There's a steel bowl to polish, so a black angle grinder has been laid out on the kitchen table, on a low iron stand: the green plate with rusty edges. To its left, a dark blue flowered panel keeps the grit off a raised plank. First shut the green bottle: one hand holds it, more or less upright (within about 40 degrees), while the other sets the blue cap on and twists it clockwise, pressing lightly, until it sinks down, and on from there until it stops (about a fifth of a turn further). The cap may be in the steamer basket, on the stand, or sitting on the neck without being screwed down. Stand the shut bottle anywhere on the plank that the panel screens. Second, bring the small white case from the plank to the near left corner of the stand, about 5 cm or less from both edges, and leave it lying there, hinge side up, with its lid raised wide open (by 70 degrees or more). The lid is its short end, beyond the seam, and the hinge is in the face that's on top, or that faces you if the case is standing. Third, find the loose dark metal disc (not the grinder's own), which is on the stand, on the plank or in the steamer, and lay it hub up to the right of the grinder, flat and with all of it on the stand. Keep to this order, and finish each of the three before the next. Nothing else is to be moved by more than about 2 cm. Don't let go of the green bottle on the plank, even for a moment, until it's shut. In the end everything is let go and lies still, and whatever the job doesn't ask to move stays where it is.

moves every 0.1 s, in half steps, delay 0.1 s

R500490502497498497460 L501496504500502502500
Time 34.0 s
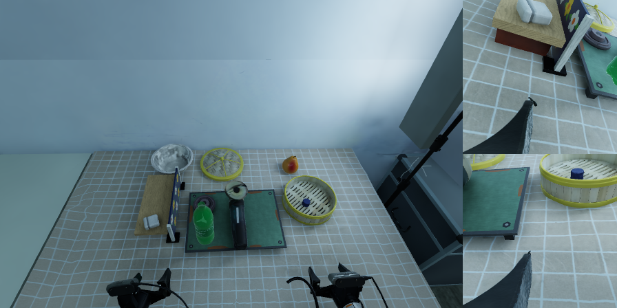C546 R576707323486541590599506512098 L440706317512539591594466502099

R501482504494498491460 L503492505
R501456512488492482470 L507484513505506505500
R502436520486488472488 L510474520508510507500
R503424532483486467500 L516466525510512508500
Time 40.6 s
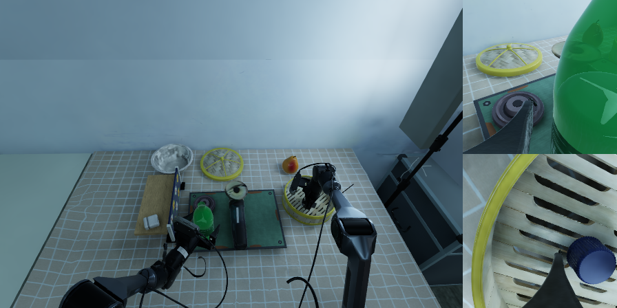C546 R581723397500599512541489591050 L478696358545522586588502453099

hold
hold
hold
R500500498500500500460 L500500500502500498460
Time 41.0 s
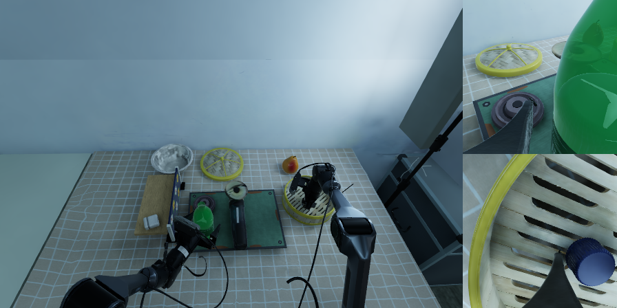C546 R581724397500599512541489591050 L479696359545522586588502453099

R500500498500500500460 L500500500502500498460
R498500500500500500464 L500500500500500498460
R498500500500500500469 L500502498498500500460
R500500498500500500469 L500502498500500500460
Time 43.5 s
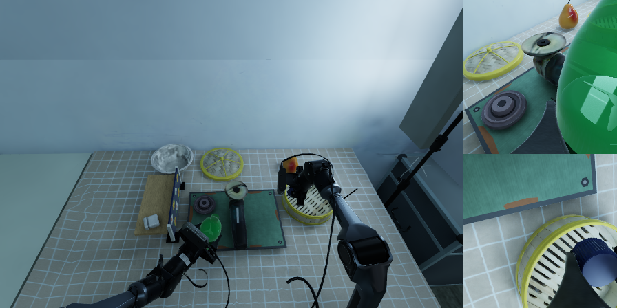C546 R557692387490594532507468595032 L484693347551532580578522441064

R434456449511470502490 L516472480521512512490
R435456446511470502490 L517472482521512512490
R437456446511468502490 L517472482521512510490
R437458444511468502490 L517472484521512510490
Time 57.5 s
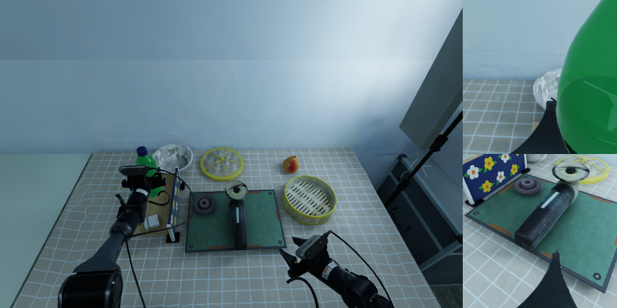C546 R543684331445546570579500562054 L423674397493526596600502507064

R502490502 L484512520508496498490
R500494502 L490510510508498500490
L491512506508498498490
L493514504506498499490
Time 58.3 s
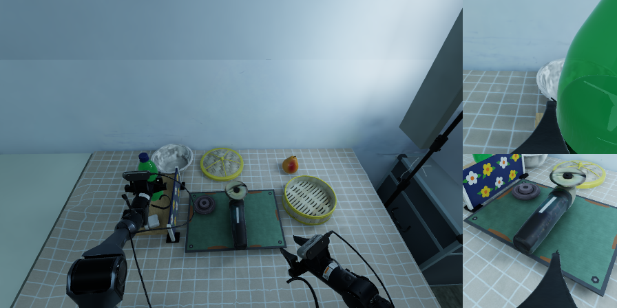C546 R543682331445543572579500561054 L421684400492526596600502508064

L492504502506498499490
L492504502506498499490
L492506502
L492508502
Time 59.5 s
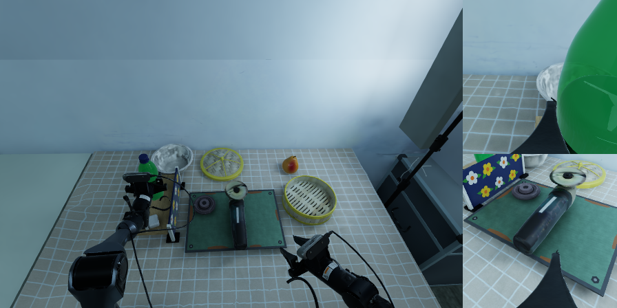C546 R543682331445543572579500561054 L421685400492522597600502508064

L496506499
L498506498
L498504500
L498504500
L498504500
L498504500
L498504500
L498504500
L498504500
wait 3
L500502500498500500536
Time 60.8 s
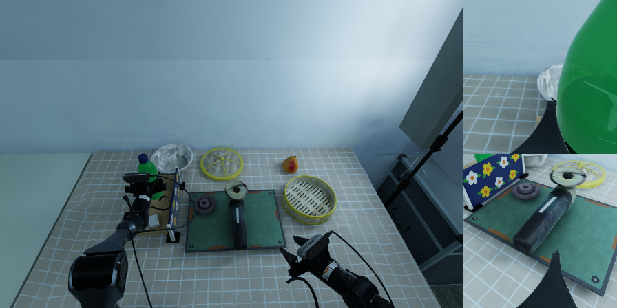C546 R543682331445543572579500561054 L421685400492522597600501508064

L500502500498500500536
L500502500498500500529
L508504500498502500509
L510506500
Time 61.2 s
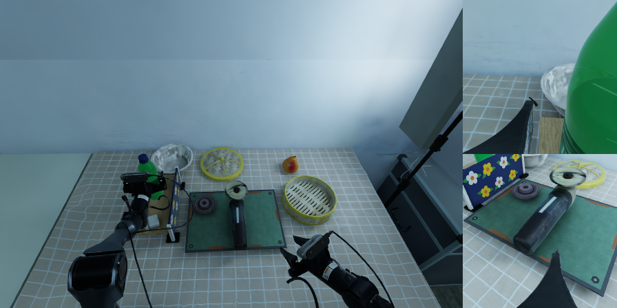C546 R543682331445543572579500561054 L419684400490521597600501510098

L508504498
L506504499
L508504488494502499500
L508502478490502500500
L510496453479502498500
L512492432471502498500
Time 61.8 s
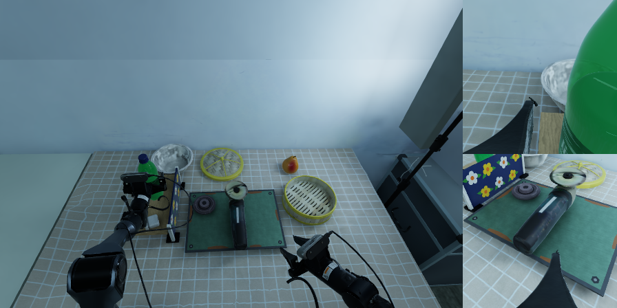C546 R543682331445543572579500561054 L419685399490525596600501510098

L509498418465500497472
L504506415462498496472
L494522415464496495485
L484532417466494495500
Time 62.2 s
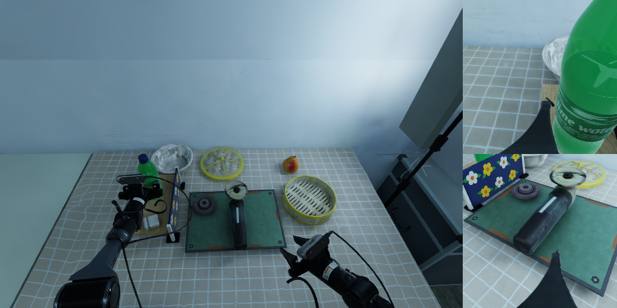C546 R543682331445543572579500561054 L420683387490542590599501510071

L474540418468490495500
L470540418468490495500
L471538424470488492500
L475534430472486492500
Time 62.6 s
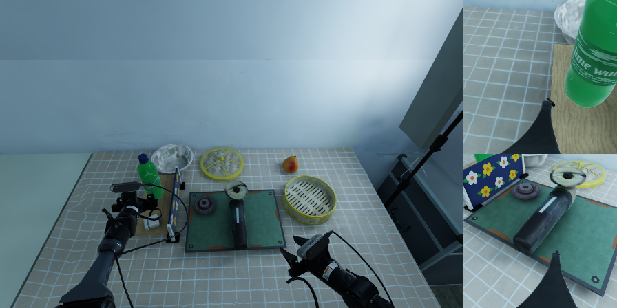C546 R543682331445543572579500561054 L417688375488558581599501514071

L483524450482490492500
L486518464486484485500
L490512473487478478500
L493510477487470470500
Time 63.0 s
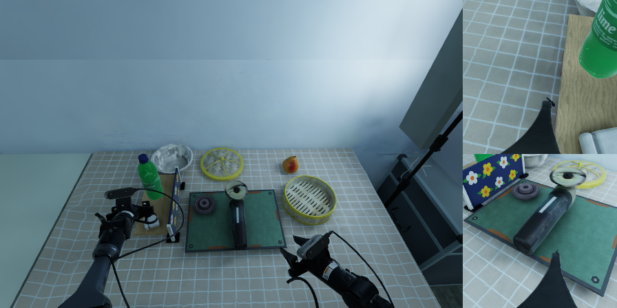C546 R543682331445543572579500561054 L415692368487567573598496521071

L492502483489466466500
L491498488489466466500
L491502488489464466500
L493508487488464464500
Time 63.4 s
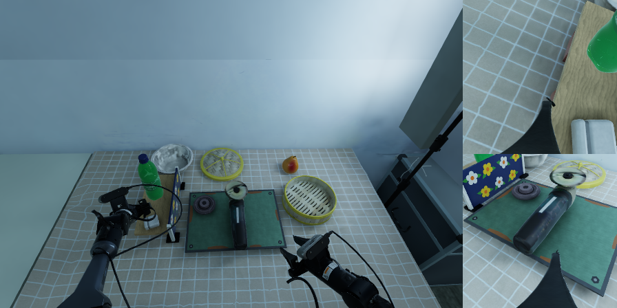C546 R543682331445543572579500561054 L414692365487574566590481538071

L494510489488464462500
L496508489488464462500
L496508489488464462500
L496508489488464462500
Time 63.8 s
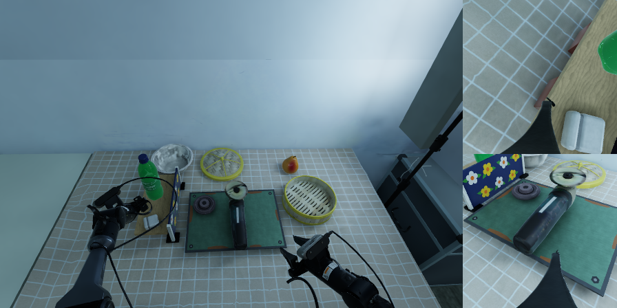C546 R543682331445543572579500561054 L413693364490580559576468556071

L496508489486464462500
L497508488486464462500
L497508488486464462500
L498508490488464462500
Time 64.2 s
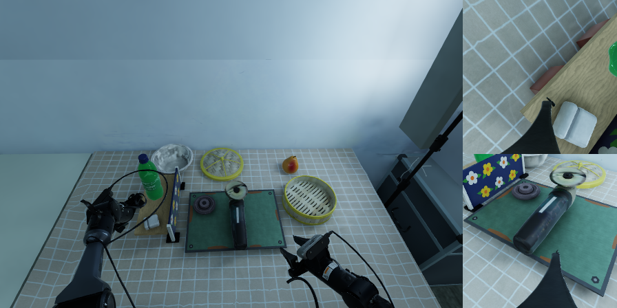C546 R543682331445543572579500561054 L413693362496585552556459572071

L498508490488464462500
L498508490488464462500
L499508488486464462500
L499506488486464462500
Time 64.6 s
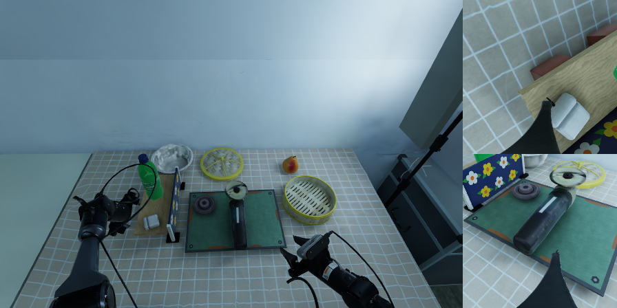C546 R543682331445543572579500561054 L412694361504588547532455583071

L499506488488464462500
L500506490488464462500
L500506490488464462500
L500506490485464460500
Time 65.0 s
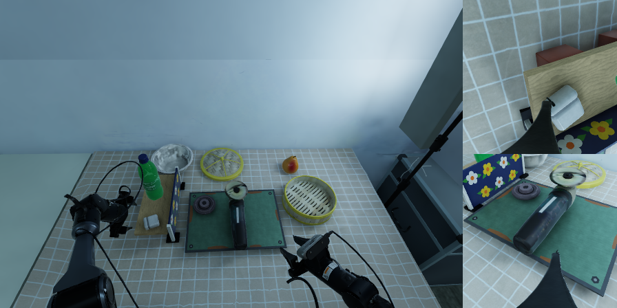C546 R543682331445543572579500561054 L412694360514589543506456590071

L500506490485466460500
L500506490486466462500
L502504489488466462500
L502504489489470466500
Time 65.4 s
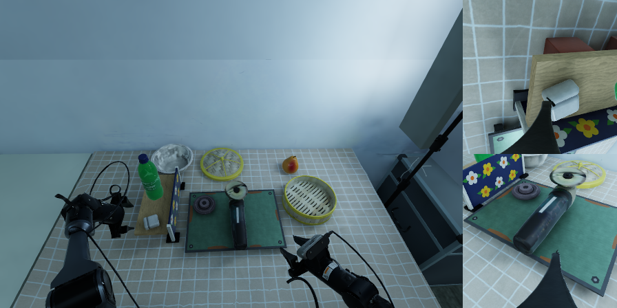C546 R543682331445543572579500561054 L411695359524588540480464591071

L502502491490474472500
L503502493492484481500
L501502496496492489500
L501502496497496495500
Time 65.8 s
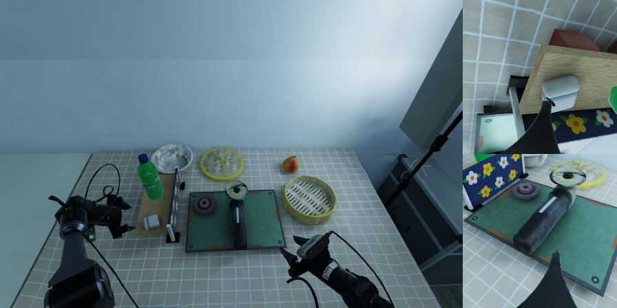C546 R543682331445543572579500561054 L411695359530586541465470589071

L501502496
L501502496
L501502496
hold
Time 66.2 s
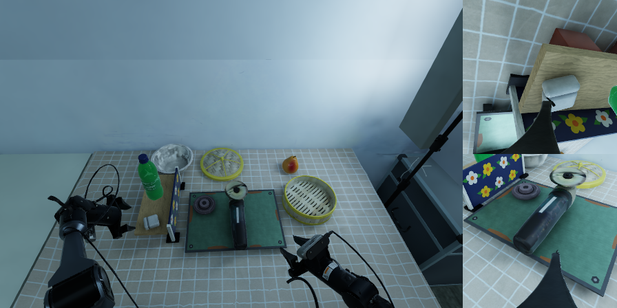C546 R543682331445543572579500561054 L411695358530586540464471589071

hold
hold
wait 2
L505508503499500496490
L509514504498502492490
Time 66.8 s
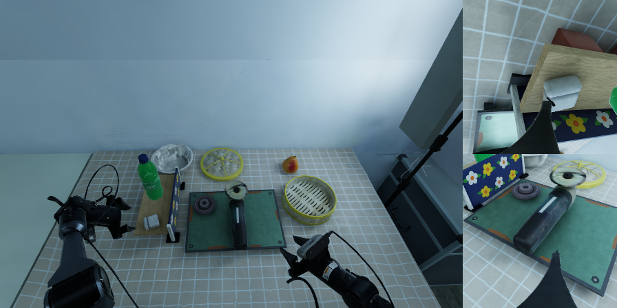C546 R543682331445543572579500561054 L411695358531586540463472589068

L520530508499504486495
L527544513500506480500
L534554513499508476500
L535558513498508474500
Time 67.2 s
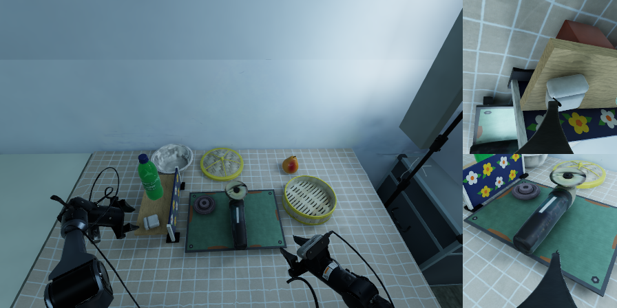C546 R543682331445543572579500561054 L414700360539584539462477589061

L531550512497506476500
L529544510497506478500
L522534508497504484500
L519526504497504488500
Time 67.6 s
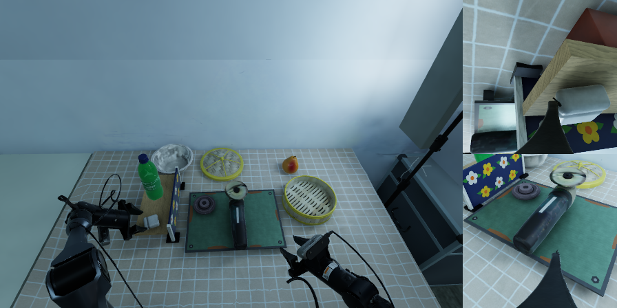C546 R543682331445543572579500561054 L419707363551578536461484591061

L514516497499504494500
L511508496
L509506494
L509506494
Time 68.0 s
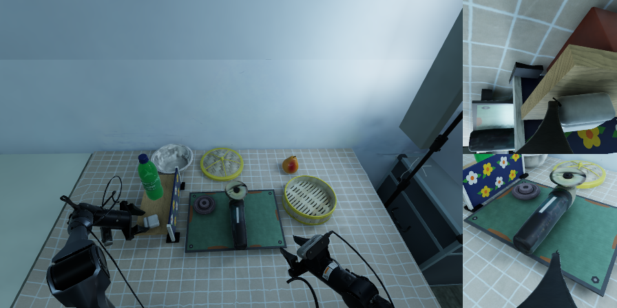C546 R543682331445543572579500561054 L419709363554576536460485591061

L509506492
L509506492
L507504494500502498460
L505502497500502500460
L504500499500502500460
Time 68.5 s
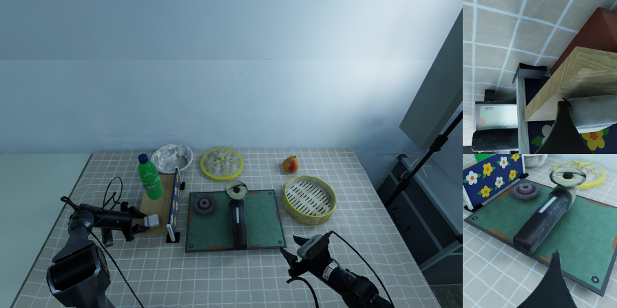C546 R543682331445543572579500561054 L420710363554576535461486591046

L502500500500500500460
L502500500500500500460
hold
L502494498504502501490
L502490498507504505490
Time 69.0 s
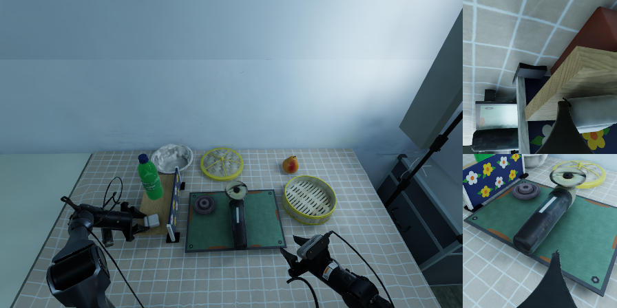C546 R543682331445543572579500561054 L420710363555576535461486591046

L499474494518510508490
L494460493527512513490
L494448491536516517490
L496442491539518520490
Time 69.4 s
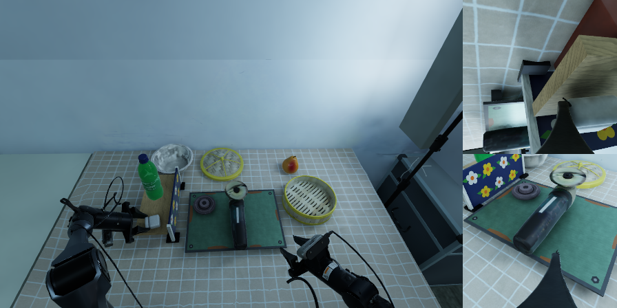C546 R543682331445543572579500561054 L422707361555575537469477592046

L503446487538524523490
L509450486534526525490
L513454483531528528490
L519456482529528529490
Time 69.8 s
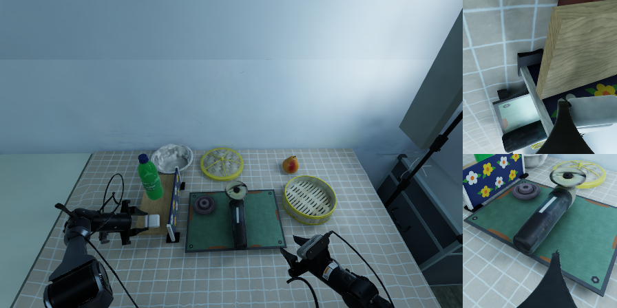C546 R543682331445543572579500561054 L424699358553573544486457589046

L522458479529530529490
L524460477527532531490
L522460477527532531490
L524460477528532533490
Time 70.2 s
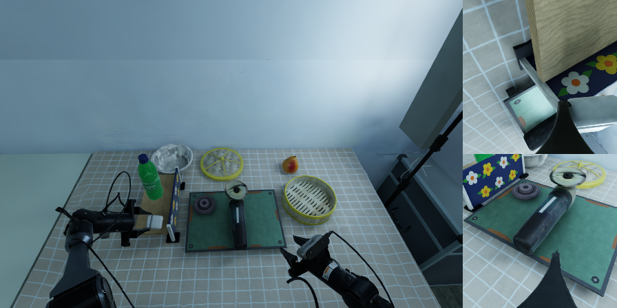C546 R543682331445543572579500561054 L429693355550573546508443582046

L531468481523534532490
L538474486519534531490
L550486495510534528490
L558494502504534530490
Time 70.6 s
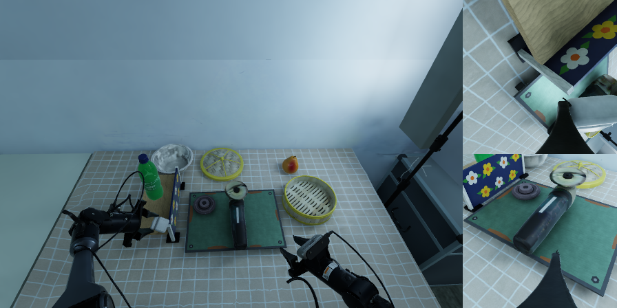C546 R543682331445543572579500561054 L437689351549576543532438572046

L564498511502532530490
L563496519502530530490
L562500523502528528490
L563504525500528527490
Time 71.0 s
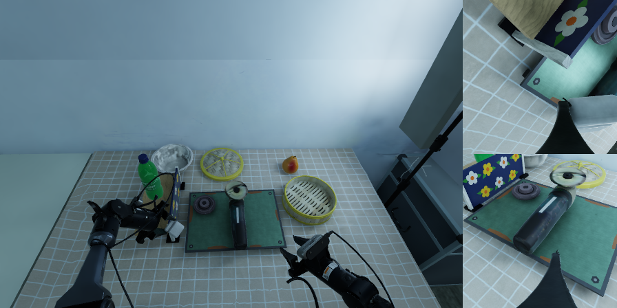C546 R543682331445543572579500561054 L450690350546583531557445562046

L563504525500528527490
L563504525500528527490
L552510522500530529490
L540518516498532529490
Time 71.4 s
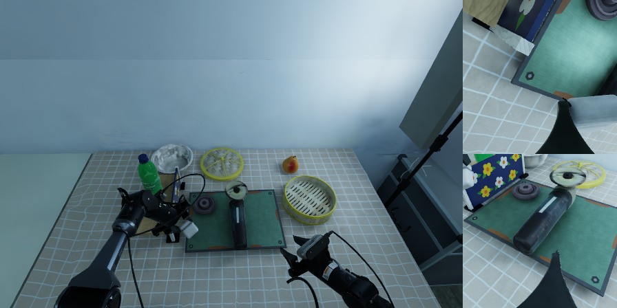C546 R543682331445543572579500561054 L462693352539590520575456550046

L522528509500532531490
L510534506500534531490
L501538506500536531490
L497538507502538530490
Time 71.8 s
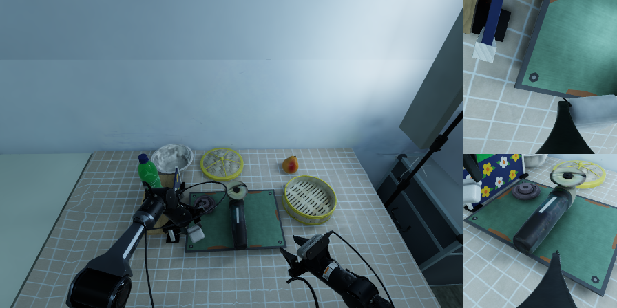C546 R543682331445543572579500561054 L468699351528595510589470535046

L497540507502538530490
L498540509502538530490
L497540513502536528490
L496540517504534526490
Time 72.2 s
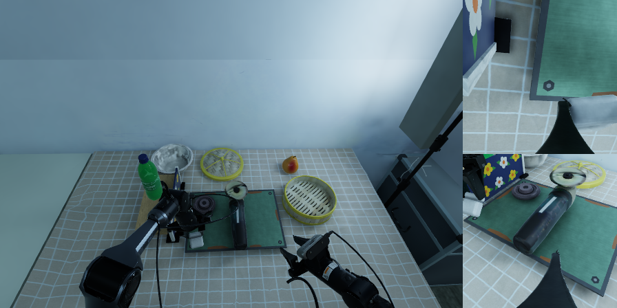C546 R543682331445543572579500561054 L468708349515599502598485514046

L495536524503528522490
L496532528503524516490
L495516526504514509490
L497506525506508507490
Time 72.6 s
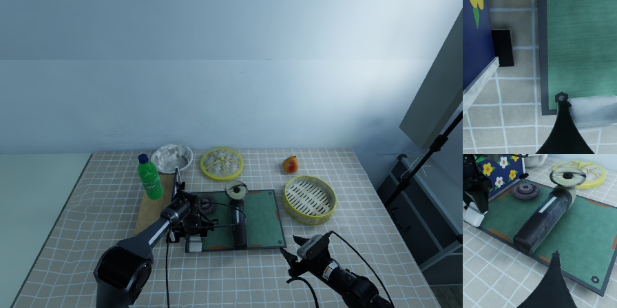C546 R543682331445543572579500561054 L468715349504600497600496499046

L497502523507506505490
L497502525509504504490
L498500529513502501490
L499500533523502501490
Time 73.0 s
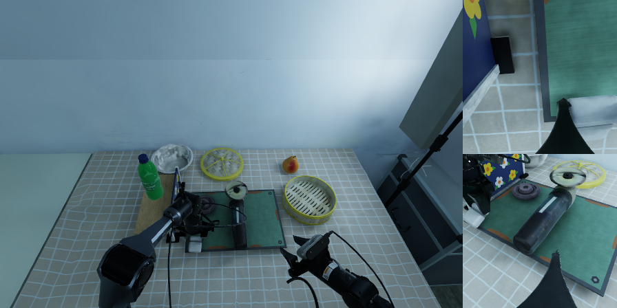C546 R543682331445543572579500561054 L468716350502600497600498496046

L497502535529500500490
L497502531529500500490
L497496531537498500490
L498494531547498498490
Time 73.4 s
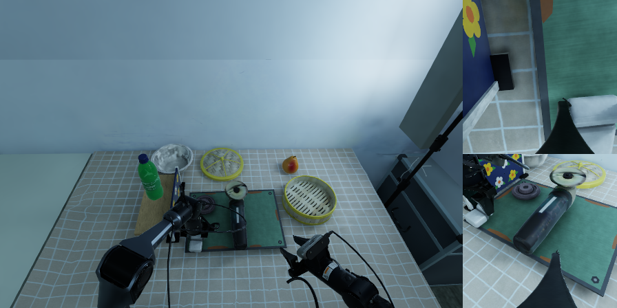C546 R543682331445543572579500561054 L468719353502600507600499494046

L498492529553498497490
L500494527554498496490
L499494525554498496490
L500496520554498496490
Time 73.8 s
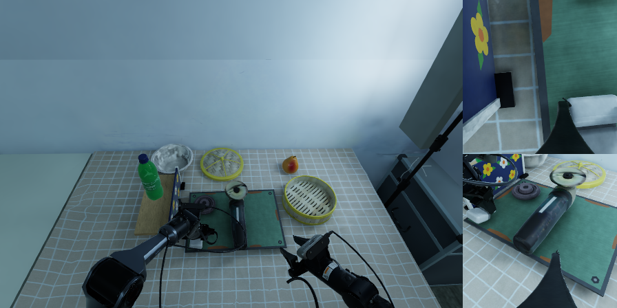C546 R543682331445543572579500561054 L468718355503594533600499494046

L501494514554498496490
L502492510553498497490
L502496510544500497490
L502498508536500496490
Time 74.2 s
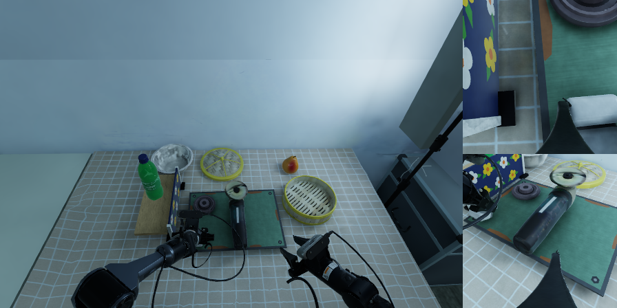C546 R543682331445543572579500561054 L468718357502580560600501495046

L503498505522502495490
L504500501511502496490
hold
hold
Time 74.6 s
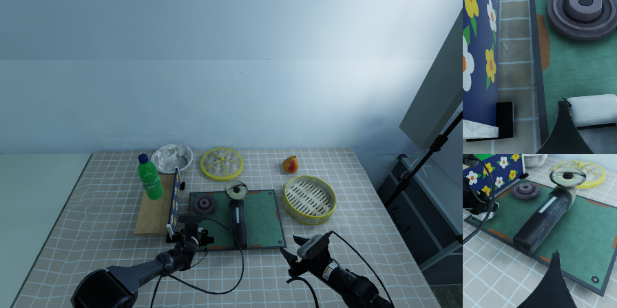C546 R543682331445543572579500561054 L468717358504572569600500495046

hold
hold
hold
L502502500500502500521
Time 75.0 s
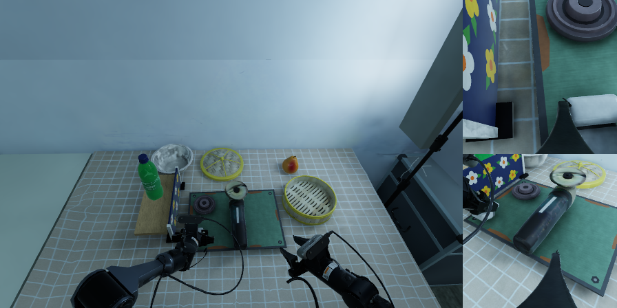C546 R543682331445543572579500561054 L468717358504572570600500495046

L502502500500500500521
L502502500500500500517
L501496504
L501494506
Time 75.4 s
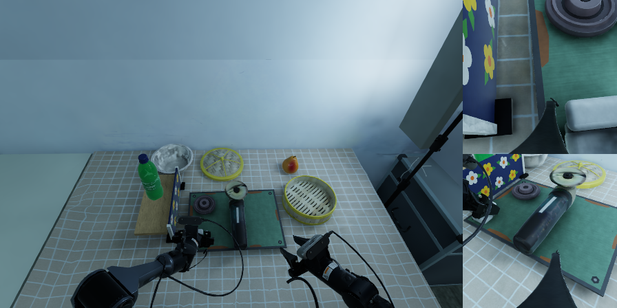C546 R543682331445543572579500561054 L468718357504572569600499494065

L501496504
L501496504
L500488498
L500478490
L497456476500502500500
L494436464
L494432473498512502500
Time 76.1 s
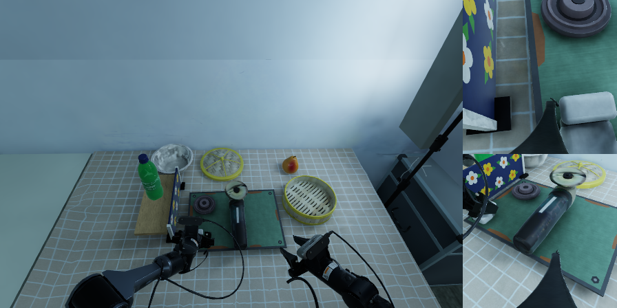C546 R543682331445543572579500561054 L469715355506572569600499493065

L495436485495520503500
L500440508495532503500
L503446524494536499500
L507458525497532497500
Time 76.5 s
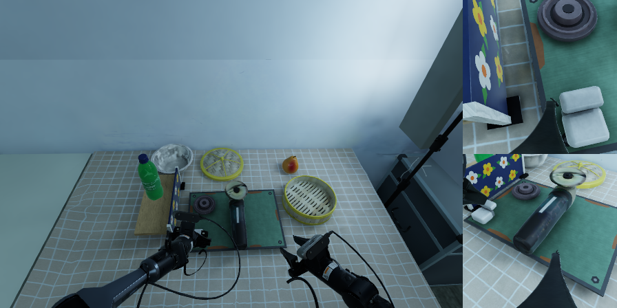C546 R543682331445543572579500561054 L467706353510576565598503482065

L511460534497530497489
L510462547493528497489
L510472563488520503494
L507490570480510504500
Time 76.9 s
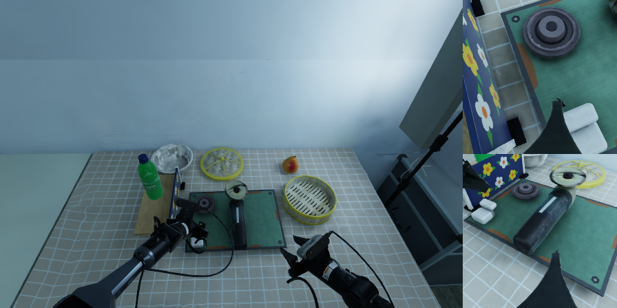C546 R543682331445543572579500561054 L468701359520579558594501466055

L504500577475500507500
L503504579473496508500
L501502551482496504500
L499502545484496501500
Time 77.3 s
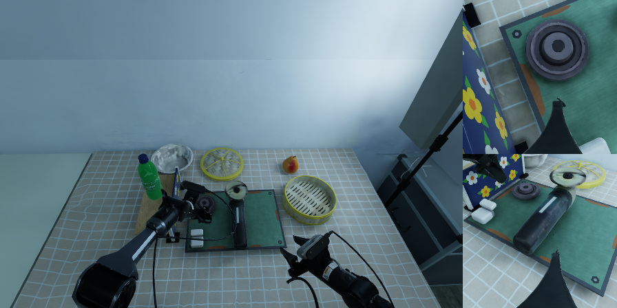C546 R543682331445543572579500561054 L469702371517587547593501464055

L501502545484496501500
L501498543486496501500
L500498537488496503500
L501498533490496502500
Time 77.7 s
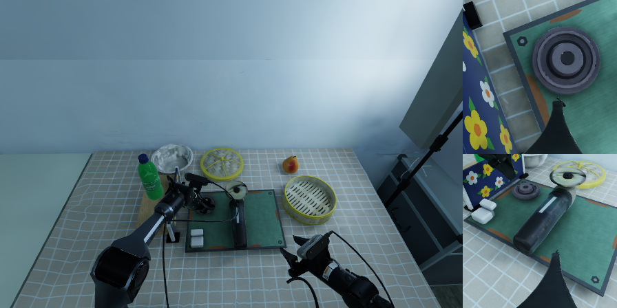C546 R543682331445543572579500561054 L470703378514591539594500466055

L500496531492496502500
L498496527492496500500
L496496519
L496496517496498499500
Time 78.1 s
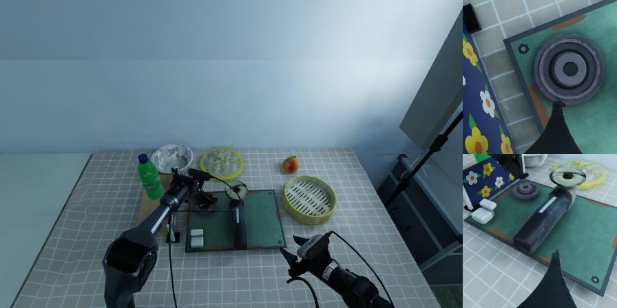C546 R543682331445543572579500561054 L470704382512593534594500467055

L496494519496498501500
L498494521
L497494517498498500500
L497494513
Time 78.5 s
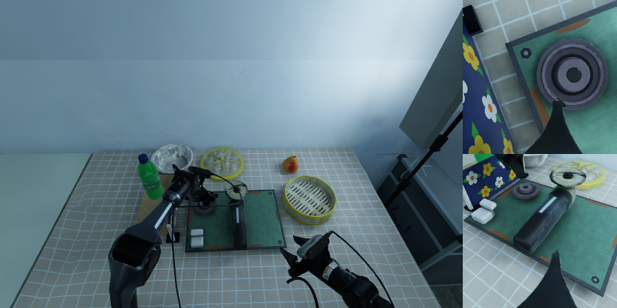C546 R543682331445543572579500561054 L470705384511594531594500467055

L496492509
L495492507
L495492507
L495492507
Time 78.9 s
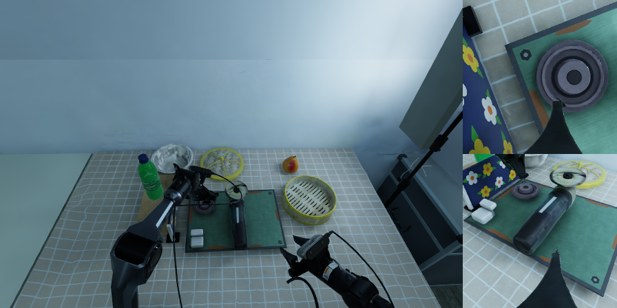C546 R543682331445543572579500561054 L471705385510595530594500467055

L495490507
L495492505
L498496502
hold
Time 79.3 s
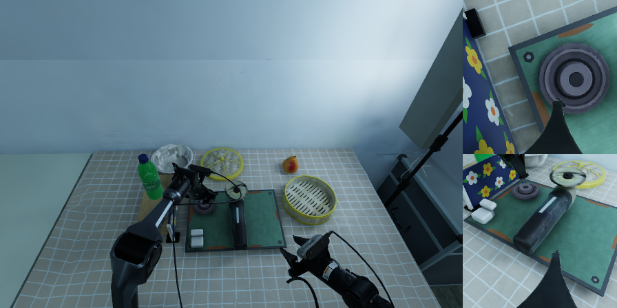C546 R543682331445543572579500561054 L470704386510594531595500468055

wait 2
L503506503
L503516505
L505534513
L508550519
L509558521
